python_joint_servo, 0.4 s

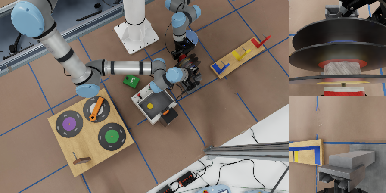R joints 38 -33 68 -47 128 82, 521 126 174, -3 56 -83, 0 -83 -56, 50. L joints -20 -118 -118 -85 -80 -77, 390 138 151, 40 1 -92, 1 -100 0, 61. Camera 787 -377 1445, -22 13 -97, 50 86 0
right.servo_j([0.671, -0.581, 1.193, -0.829, 2.235, 1.428])
right.gripper.move(0.050)
left.servo_j([-0.345, -2.052, -2.067, -1.476, -1.404, -1.344])
left.gripper.move(0.061)

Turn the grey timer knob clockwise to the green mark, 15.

right.servo_j([0.777, -0.638, 1.299, -1.217, 2.414, 0.646])
right.gripper.move(0.051)
left.servo_j([-0.274, -2.024, -2.125, -1.441, -1.349, -1.389])
left.gripper.move(0.021)
